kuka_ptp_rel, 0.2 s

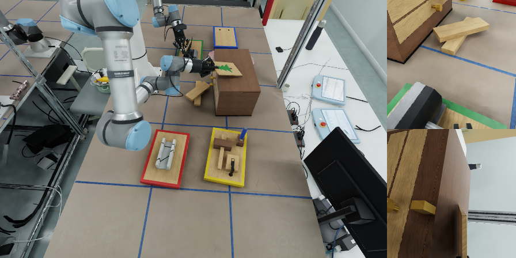R joints 22 -80 112 -31 53 -51, 504 -188 275, 86 38 -34, 31 14 94, 6. L joints -13 -87 -108 -164 -85 -16, 280 210 99, 29 -64 -71, -91 -41 0, 12. Camera 415 -1131 1006, -2 57 -82, 100 5 1

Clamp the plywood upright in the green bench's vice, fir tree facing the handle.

R: PTP_REL {A1 -0.08, A2 -0.16, A3 0.73, A4 -0.56, A5 -0.08, A6 0.00}
R: GRIP(0.0)
L: GRIP(0.1)
